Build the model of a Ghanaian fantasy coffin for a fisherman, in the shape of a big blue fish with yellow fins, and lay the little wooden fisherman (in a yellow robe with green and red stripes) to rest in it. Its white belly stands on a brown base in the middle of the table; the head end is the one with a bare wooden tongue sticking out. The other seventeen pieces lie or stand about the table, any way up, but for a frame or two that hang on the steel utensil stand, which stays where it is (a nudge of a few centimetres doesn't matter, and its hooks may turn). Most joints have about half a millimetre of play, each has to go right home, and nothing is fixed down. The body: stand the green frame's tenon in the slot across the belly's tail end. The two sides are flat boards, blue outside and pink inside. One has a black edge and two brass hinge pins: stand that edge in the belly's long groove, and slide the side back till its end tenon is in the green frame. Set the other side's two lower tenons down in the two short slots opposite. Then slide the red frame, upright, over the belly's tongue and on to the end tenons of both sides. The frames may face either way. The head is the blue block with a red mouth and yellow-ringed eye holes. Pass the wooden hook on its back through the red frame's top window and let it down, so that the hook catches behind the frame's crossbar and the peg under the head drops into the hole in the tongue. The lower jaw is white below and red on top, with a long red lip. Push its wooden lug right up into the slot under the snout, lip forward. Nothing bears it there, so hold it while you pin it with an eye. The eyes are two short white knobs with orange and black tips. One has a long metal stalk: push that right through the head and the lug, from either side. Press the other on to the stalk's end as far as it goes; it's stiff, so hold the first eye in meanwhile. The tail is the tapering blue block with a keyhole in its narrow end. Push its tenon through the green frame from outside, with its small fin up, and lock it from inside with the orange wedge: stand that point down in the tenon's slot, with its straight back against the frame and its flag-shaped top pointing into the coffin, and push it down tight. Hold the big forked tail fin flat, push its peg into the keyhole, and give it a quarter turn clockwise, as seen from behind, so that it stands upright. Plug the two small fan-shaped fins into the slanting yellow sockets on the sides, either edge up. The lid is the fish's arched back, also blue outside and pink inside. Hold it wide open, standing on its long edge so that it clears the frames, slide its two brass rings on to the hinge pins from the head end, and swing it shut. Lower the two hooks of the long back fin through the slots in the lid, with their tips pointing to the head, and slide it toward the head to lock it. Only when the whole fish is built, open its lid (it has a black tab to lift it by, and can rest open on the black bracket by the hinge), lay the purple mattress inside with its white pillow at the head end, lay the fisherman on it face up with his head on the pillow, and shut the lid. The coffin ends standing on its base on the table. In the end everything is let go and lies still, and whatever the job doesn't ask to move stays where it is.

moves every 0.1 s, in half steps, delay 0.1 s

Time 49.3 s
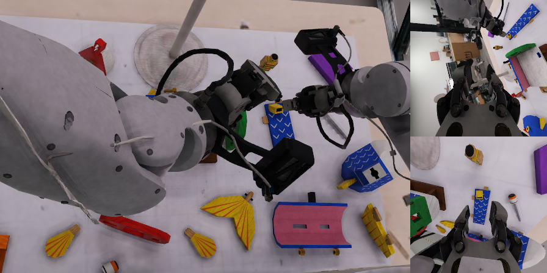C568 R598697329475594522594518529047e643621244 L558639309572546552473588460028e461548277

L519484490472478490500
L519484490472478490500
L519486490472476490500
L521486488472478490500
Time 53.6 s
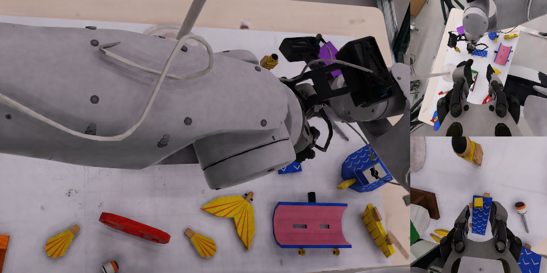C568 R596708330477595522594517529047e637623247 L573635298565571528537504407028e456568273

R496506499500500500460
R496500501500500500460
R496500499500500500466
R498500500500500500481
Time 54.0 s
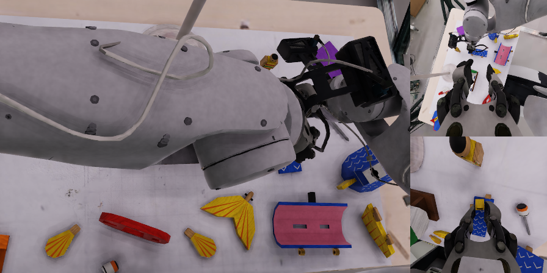C568 R596709330477595522594517528020e636623247 L573635298565571528537504407028e456568273

R498500500500500500481
R498500500500500500481
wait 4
R498486500
R498472500
R500466500502498500490
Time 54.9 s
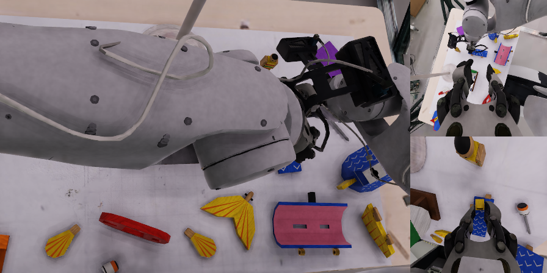C568 R595707330477595522594517528020e637623247 L573635298565571528537504407028e456568273

R504468501502496498490
R509470498508490492490
R511468496516482485490
R510468490518476482490
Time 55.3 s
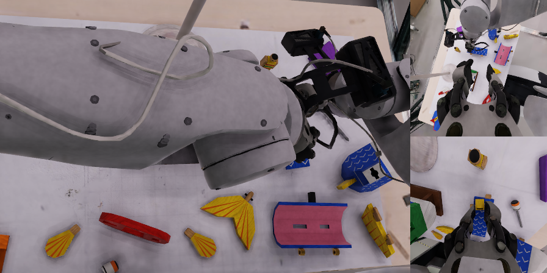C568 R596700331479595525593512534020e640622245 L573635298565571528537504407028e456568273

R511468488519474480490
R509466488519474480490
R507466487521474480490
R505468485521474480490
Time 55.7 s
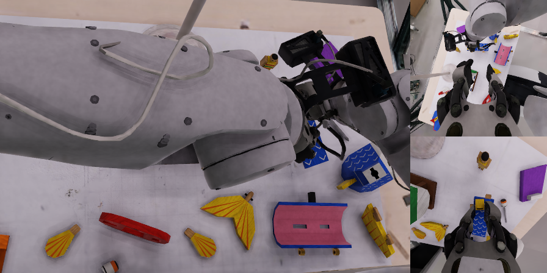C568 R597693329487593536586493550020e647620241 L573635298565571528537504407028e456568273

R506470483519474480490
R503470484519474480490
R501468484521474480490
R500470482520474482490
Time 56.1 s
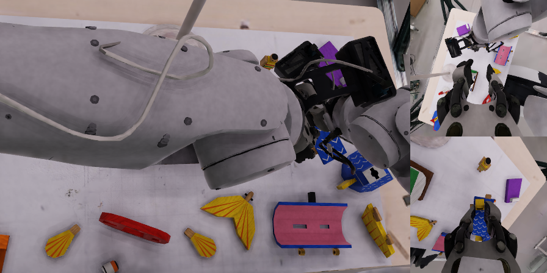C568 R598686327493588548573472562020e653617238 L573635298565571528537504407028e456568273

R500472482518474482490
R500474482519474480490
R496474481519474480490
R495476476519474480490
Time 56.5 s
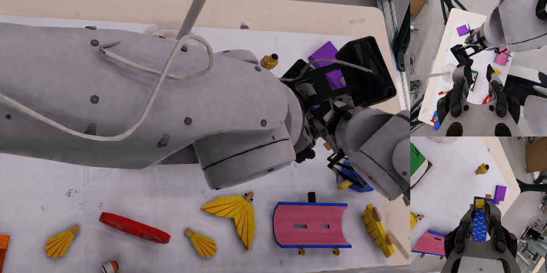C568 R598680325495580559556453568020e659613236 L573635298565571528537504407028e456568273

R495474478519472480490
R495478478519472480490
R495478478519474480490e518486483
R493480476519476480490e516486483
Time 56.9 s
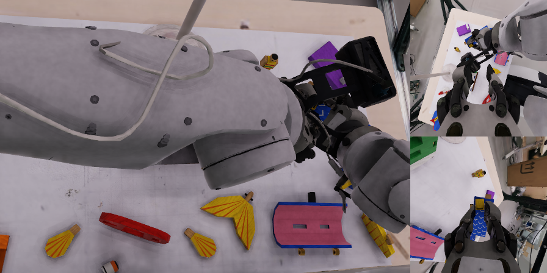C568 R597675322494572569537437568020e663610234 L573635298565571528537504407028e456568273

R491480476519476480490
R491482476517474479490
R491482477517474479490
R491482477519474480490
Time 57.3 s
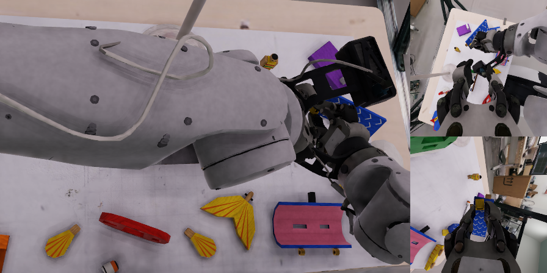C568 R595669318491561579512422562020e666607232 L573635298565571528537504407028e456568273

R489484475519474480490
R489486475519474480490
R489486475517474479490
R489488475517474479490
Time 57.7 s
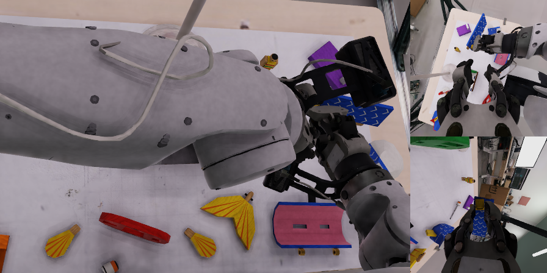C568 R592664314484550585490413549020e669604231 L573635298565571528537504407028e456568273

R489486477519476480490
R489490477519476480490
R487490477519474480490
R486492479517474477490
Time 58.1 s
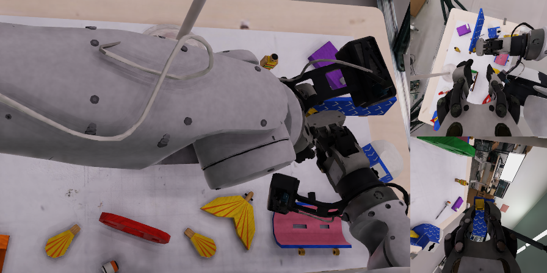C568 R589661311476541588472410534020e671601230 L573635298565571528537504407028e456568273

R488492479517476477490
R488490481519476480490
R488494481519476480490
R489494483519476478490
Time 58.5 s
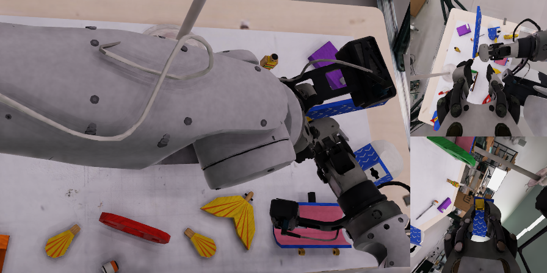C568 R585657306463532587452413512020e673598231 L573635298565571528537504407028e456568273

R489494483519476478490
R473492474514484485490
R462492467506492491490
R456488466502494498490
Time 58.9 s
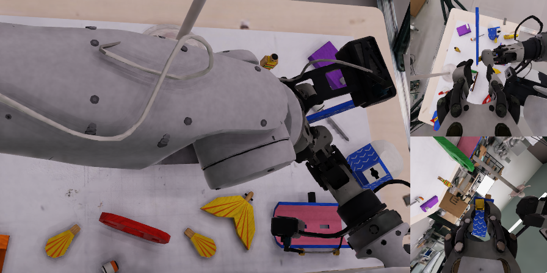C568 R580656302455527585441420494020e674597231 L573635298565571528537504407028e456568273

R472492477e492508517
R477500483e489510522
R474500488
R474500488
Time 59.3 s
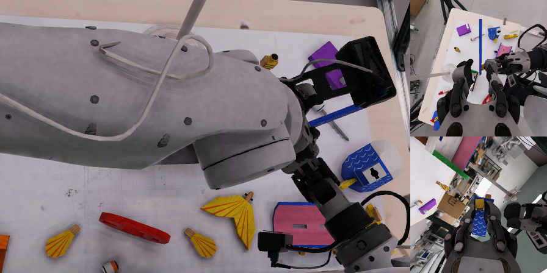C568 R574655297454527584440420493020e672600233 L573635298565571528537504407028e456568273

R479500491
R483502492e489508524
R486504491e490506528
R485502495
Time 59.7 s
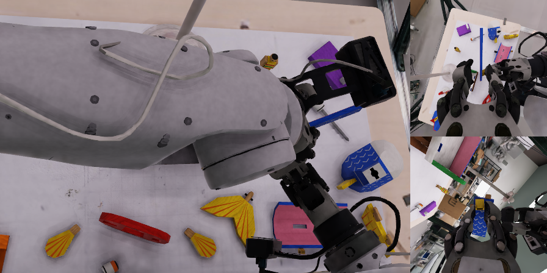C568 R570655295454527584441420493020e669602235 L573635298565571528537504407028e456568273

R486500497
R489502495
R495502497e492502519
Re496498518
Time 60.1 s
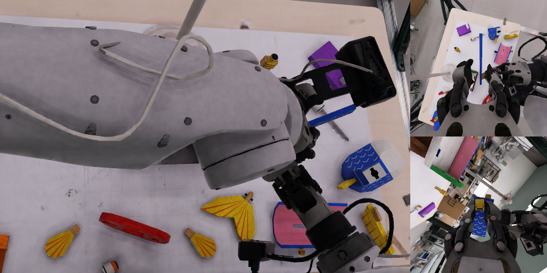C568 R568654294453526584441420492020e668604237 L573635298565571528537504407028e456568273

hold
hold
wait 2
L508508502
L515518505
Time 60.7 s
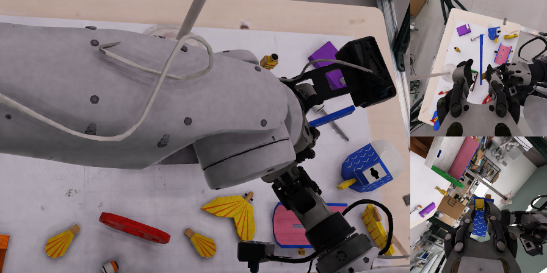C568 R567655294453527584441420492020e668603239 L573635298565571528537504407028e456568273

L520522504500500502500
L518524504
L512514503
L510514502
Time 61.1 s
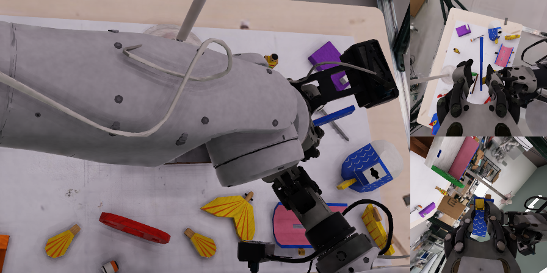C568 R567655294453527584441420492020e668603239 L577639300564571529537504407028e460571275

L512514503500500502500
L512516503
L506510501
L504510501
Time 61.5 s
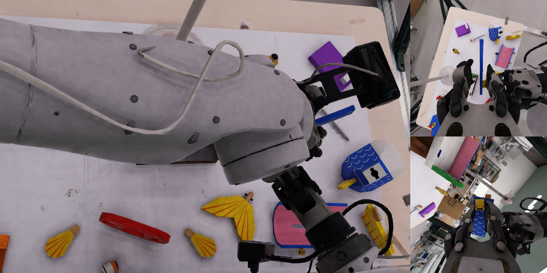C568 R567655294453527584441420492020e668603239 L578641300564572528537504407028e463572276

L508510502
L510512500498500502500
L510512500
L506508499500500502472
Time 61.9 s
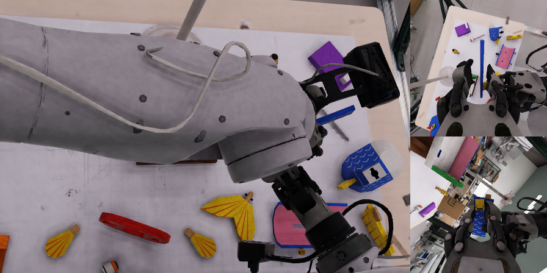C568 R567655294453527584441420492020e668603239 L580643301563572528537504407028e464573276

L502504498500500502472
L500502498500500500485
L498502500500500500494
L498502502500500500494
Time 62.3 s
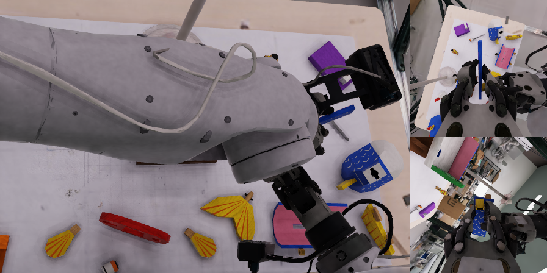C568 R567655294453527584441420492020e668603239 L581644301563572528537503407007e465574276

L498502502500500502494
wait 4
Le492528488
Le489554477
Le486566468
Le491566465
Le494566462
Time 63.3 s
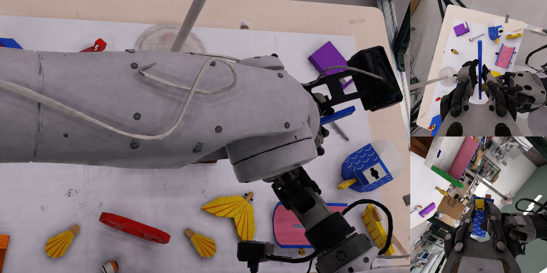C568 R567655294453526584441420492020e667603239 L581644301563573527536504407007e464581273

Le498566461
Le503564458
Le508562457
Le512560456
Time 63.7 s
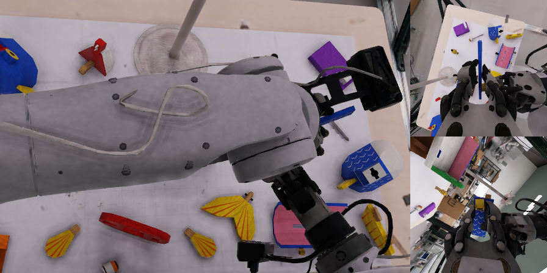C568 R567655294453527584441420492020e667603239 L581644301563573527536504407007e464596264

Le516556454
Le519554453
Le523552452
Le527550451
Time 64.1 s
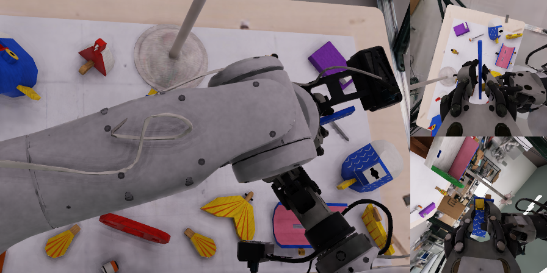C568 R567655294453527584441420492020e667603239 L581644301563573527536504407007e468607255

Le532548450
Le534544448
Le533536454
hold
